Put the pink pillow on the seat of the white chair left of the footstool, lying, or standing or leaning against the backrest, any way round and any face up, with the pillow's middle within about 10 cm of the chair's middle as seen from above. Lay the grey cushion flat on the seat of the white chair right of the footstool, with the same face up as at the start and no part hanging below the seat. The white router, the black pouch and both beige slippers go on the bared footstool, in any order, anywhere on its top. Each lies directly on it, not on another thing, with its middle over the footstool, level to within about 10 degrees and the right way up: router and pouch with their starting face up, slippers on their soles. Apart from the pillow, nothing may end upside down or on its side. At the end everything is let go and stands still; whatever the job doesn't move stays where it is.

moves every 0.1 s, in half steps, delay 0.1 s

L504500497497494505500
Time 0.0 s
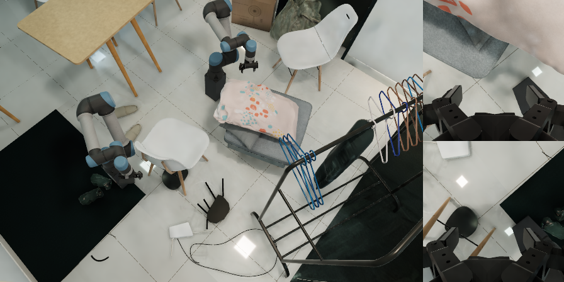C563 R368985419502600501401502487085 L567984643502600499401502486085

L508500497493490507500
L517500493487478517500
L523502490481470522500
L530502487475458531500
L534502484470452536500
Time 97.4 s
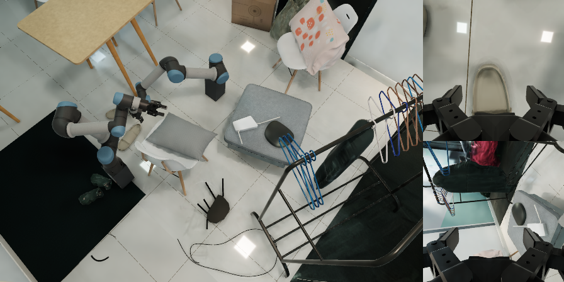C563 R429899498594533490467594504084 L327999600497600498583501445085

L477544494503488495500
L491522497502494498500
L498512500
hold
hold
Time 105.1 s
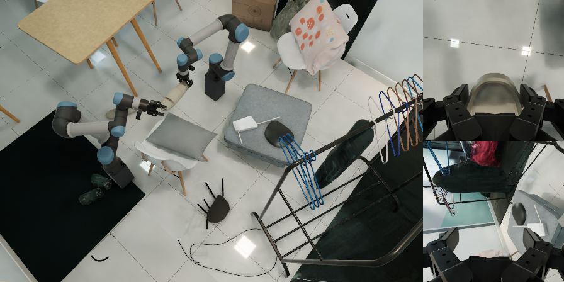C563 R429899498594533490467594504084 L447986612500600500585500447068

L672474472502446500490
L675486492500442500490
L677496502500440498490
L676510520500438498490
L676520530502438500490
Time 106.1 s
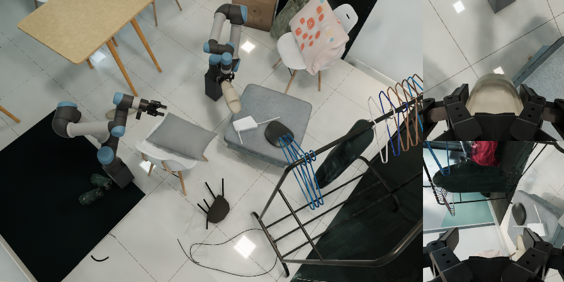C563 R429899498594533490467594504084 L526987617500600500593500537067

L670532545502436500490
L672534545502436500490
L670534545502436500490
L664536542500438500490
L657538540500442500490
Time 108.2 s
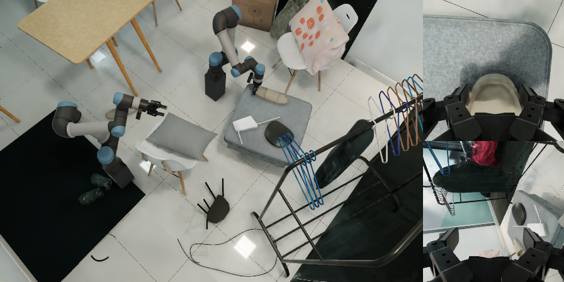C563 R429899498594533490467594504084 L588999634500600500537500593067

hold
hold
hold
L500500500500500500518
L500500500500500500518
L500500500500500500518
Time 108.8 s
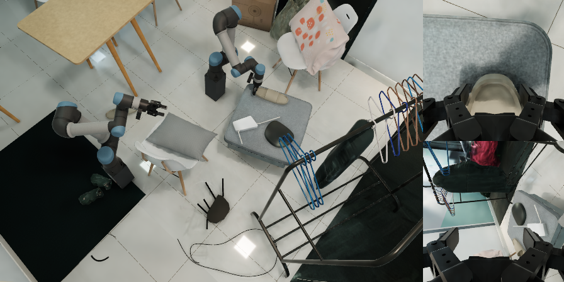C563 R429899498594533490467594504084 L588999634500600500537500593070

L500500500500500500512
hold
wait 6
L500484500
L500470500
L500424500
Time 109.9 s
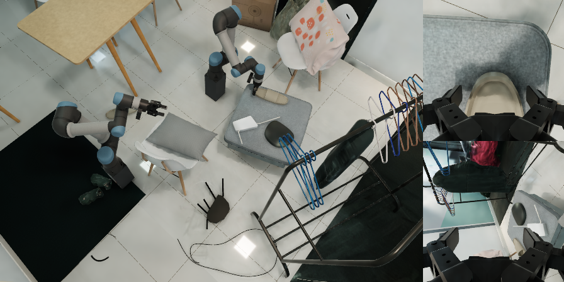C563 R429899498594533490467594504084 L588999634500600501537499593085

L500392500
L493356495498504498500
L485348495498506498500
L444370481498522498500
L408400471500534500500
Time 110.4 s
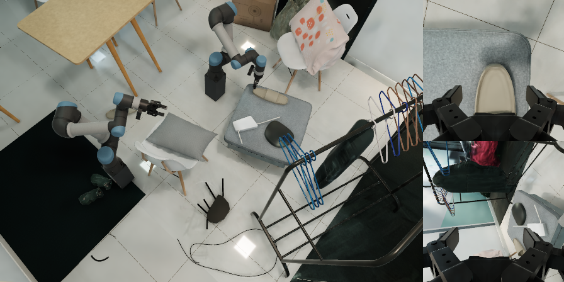C563 R429899498594533490467594504084 L586999634500600501539500592085

L359444458500552500500
L338464453498560500500
L316478449498568500500
L312478448498570500500
L308480446500570500500
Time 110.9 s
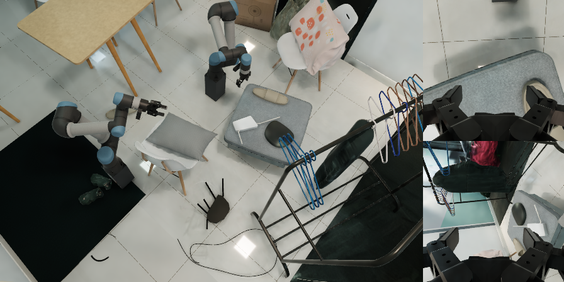C563 R429899498594533490467594504084 L553998624500600500574500568085

L306482447500570500500
L306482449500570500500
L308480448500570500500
L308480448498570500500
L308480448500570500500
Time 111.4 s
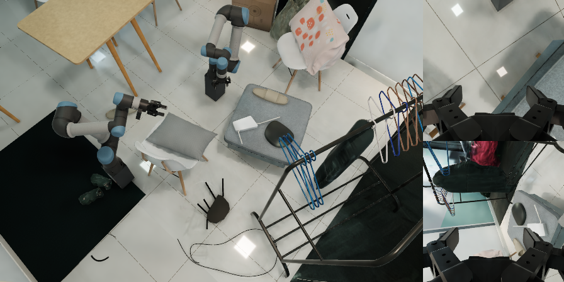C563 R429899498594533490467594504084 L510994612500600500598500519085

L303492455500568500500
L302500461500566500500
L302520480500562500500
L304530492498560500500
L307552509500554500500
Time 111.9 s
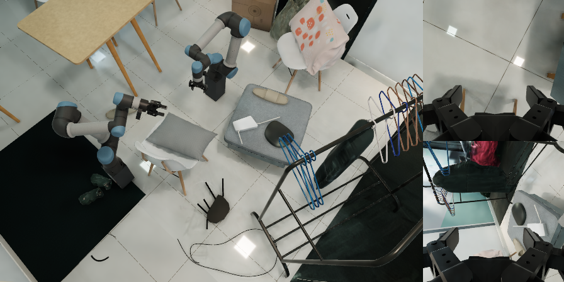C563 R429899498594533490467594504084 L465995603500600500595500468085

L310562519500548502500
L317576532500542500500
L320580538500540500500
L322584541500540500500
L322584541500540502500
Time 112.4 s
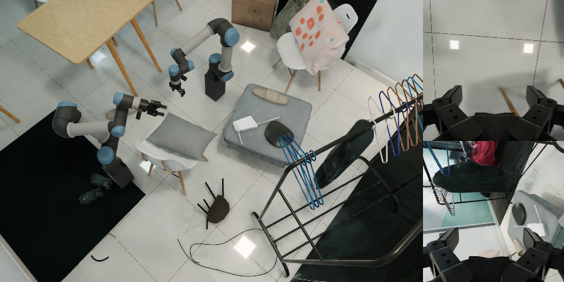C563 R429899498594533490467594504084 L424999609501600500577500437085

L323586543500540502500
L323588543500538500500
L329598546500534500500
L334604547500530500500
L345616552500526500500
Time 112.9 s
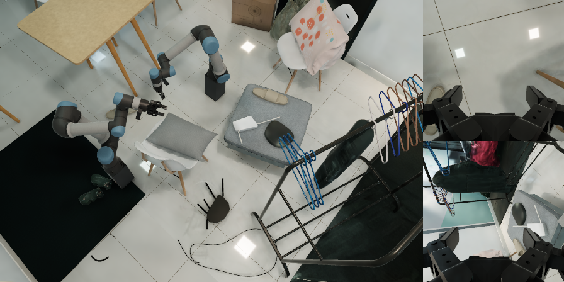C563 R429899498594533490467594504084 L385999618500600500556500417085

L347620553500522500500
L357632555500518500500
L364636556500514502500
L370642557500512500500
L372644559500510500500
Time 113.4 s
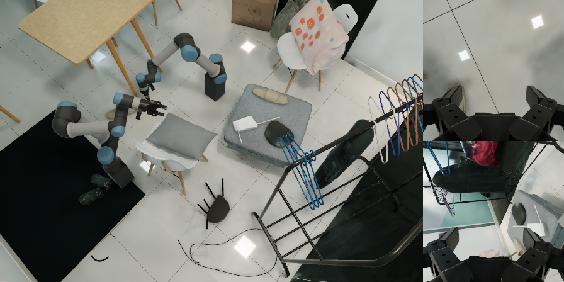C563 R429899498594533490467594504084 L352999630500600500543500410085

L371646561500510500500
L372644559500510500500
L378638558500510500500
L384634555500510500500
L405612547500508500500
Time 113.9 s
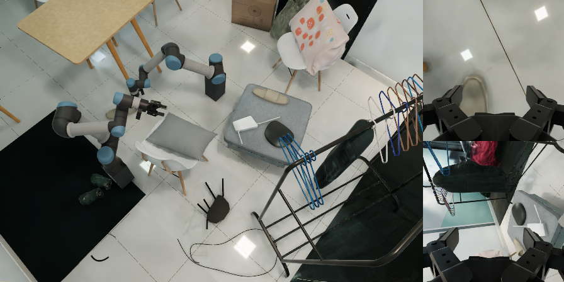C563 R429899498594533490467594504084 L324999643500600500536500407085

L419596538500506500500
L446562528
L461546521500504500500
L484520511
L493512505
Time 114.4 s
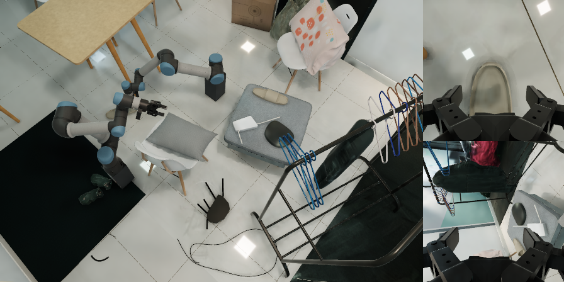C563 R429899498594533490467594504084 L310999649500600500533500406085

L501502504
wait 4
L498516502
L498532502
L499564504500498500500
L499584504
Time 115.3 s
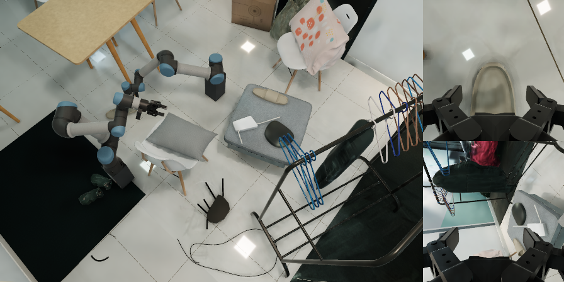C563 R429899498594533490467594504084 L309999650500600500532500405085

L499586504
L498572502
L498552500
L498542500
L500522500
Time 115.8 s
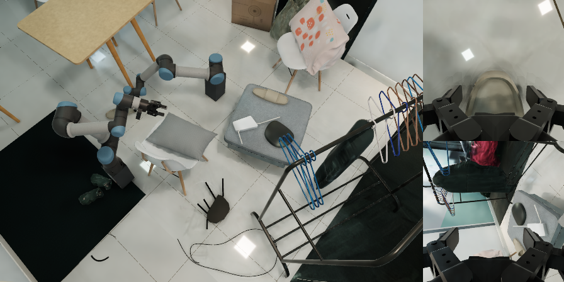C563 R429899498594533490467594504084 L309999651500600500533500406085

L500510500
hold
hold
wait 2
L500500500500500500460
L500500500500500500460
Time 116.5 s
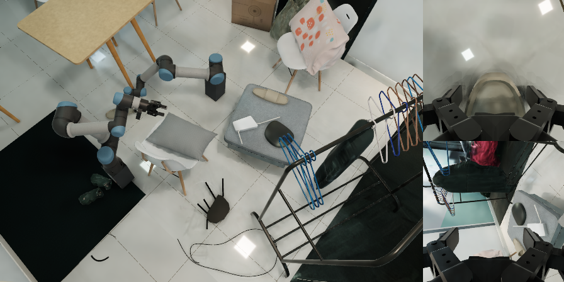C563 R429899498594533490467594504084 L309999651500600500533500406084

L500500500500500500460
L500500500500500500460
L500500500500500500460
L500500500500500500460
hold
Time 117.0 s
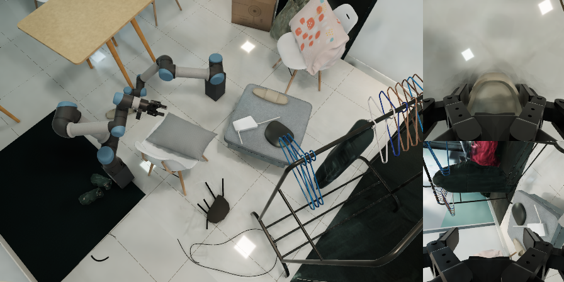C563 R429899498594533490467594504084 L309999651500600500533500406068

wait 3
L500482500
L500464500
L504420499
L508386497
L523350494500498500490
L535338492
L551340489500496502490
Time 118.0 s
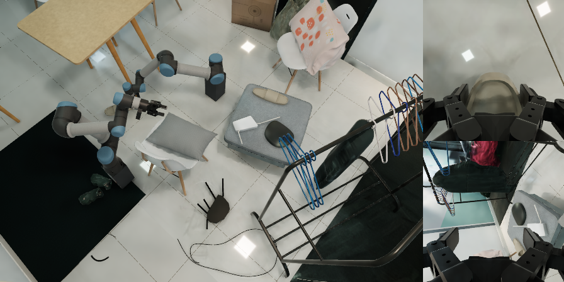C563 R429899498594533490467594504084 L313999650501600500533499406068

L558348486
L558374486
L551392487
L535424492500498502490
L525444494
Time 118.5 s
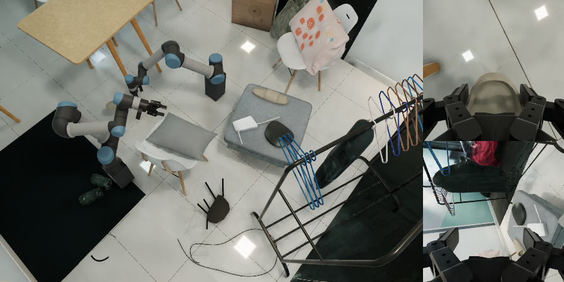C563 R429899498594533490467594504084 L325999648501600500535500406068

L511468496
L504480497
L500488498
L500488498
L500488498
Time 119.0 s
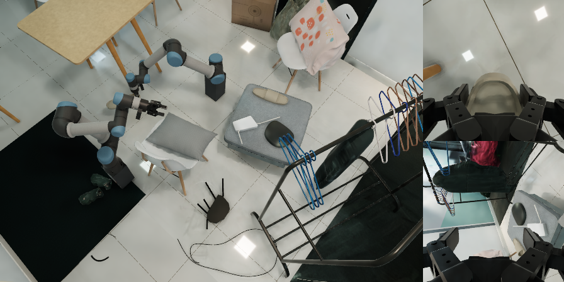C563 R429899498594533490467594504084 L327999647500600500535500406068

L498492498
L500496500
hold
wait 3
L510486496
L521472494500498500490
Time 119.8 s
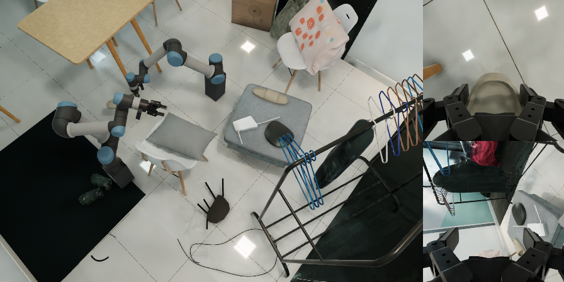C563 R429899498594533490467594504084 L327999647500600500535500406068

L551440487
L572420483500494500490
L600392478500494500490
L609380475500492500490
L617370473500494498490
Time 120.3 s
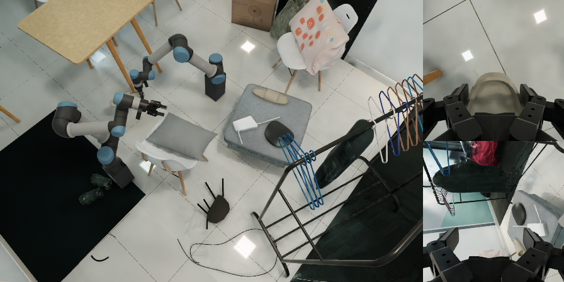C563 R429899498594533490467594504084 L342999644500600500538500408068

L617372473500492498490
L617372473500492500490
L617374473500492500490
L617376471500492500490
L619378473500492498490
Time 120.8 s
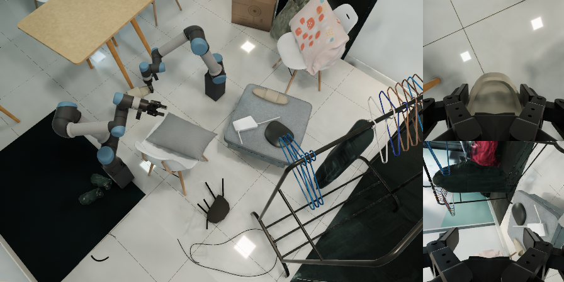C563 R429899498594533490467594504084 L368999638500600500544500410068

L626384468500488500490
L630388465500484500490
L637400458500478500490
L640408455500476498490
L648420452500470498490
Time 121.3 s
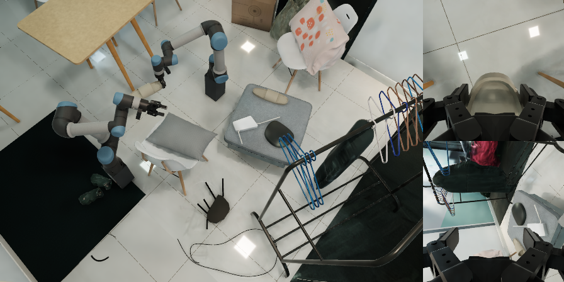C563 R429899498594533490467594504084 L397999630500600500554500416068

L650428449500466500490
L655440445500460500490
L656446442500458500490
L656452442500458498490
L656450442500458498490
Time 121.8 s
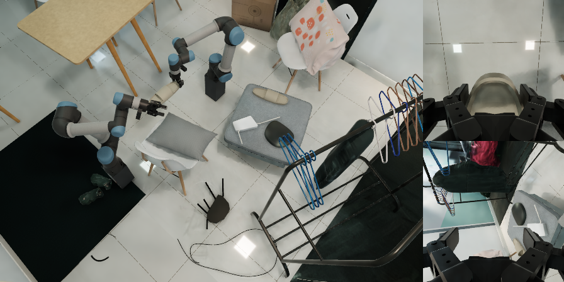C563 R429899498594533490467594504084 L431992618500600500576500435068

L661458445502454498490
L664462449502450500490
L667474459500446500490
L668480464500444500490
L672496474500438500490
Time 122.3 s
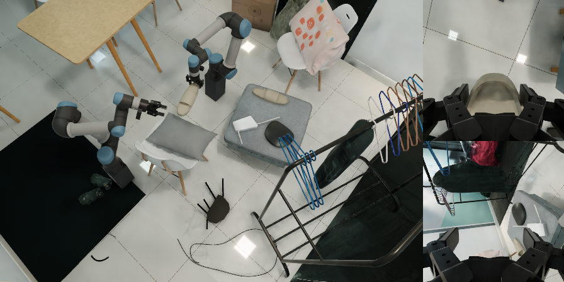C563 R429899498594533490467594504084 L468983607500600500595500467067

L673506480500436500490
L673520492500432500490
L672526498500430498490
L673534502502428500490
L671534503502430500490
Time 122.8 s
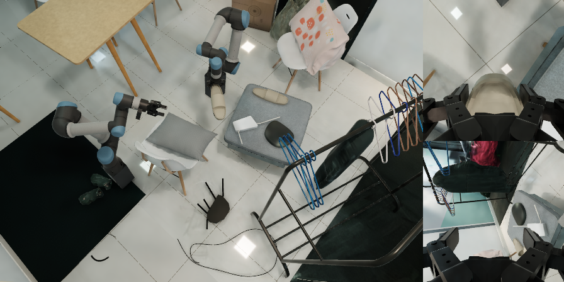C563 R429899498594533490467594504084 L507985604500600500598500519067

L673536502502430500490
L671536503500430498490
L673538502500428500490
L671538503502428500490
L663542504502432500490
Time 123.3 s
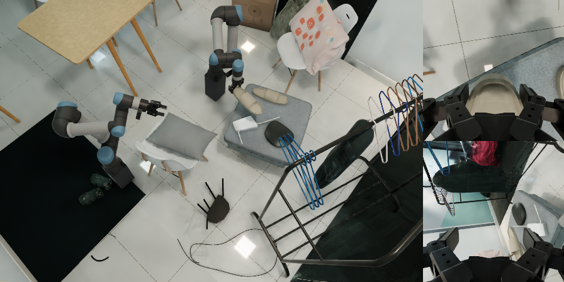C563 R429899498594533490467594504084 L546992604500600499573501568067

L655546501502438500490
L624578501500450500490
L597606499502460500490
L551632501502478500490
L526640499502490500490
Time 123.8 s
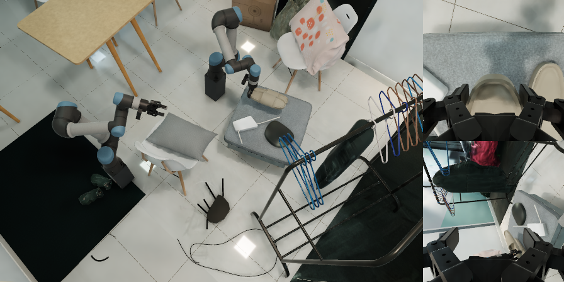C563 R429899498594533490467594504084 L575999605500600500539500592067

L504624501
L502606502
L500574502
L500560502
L500544502
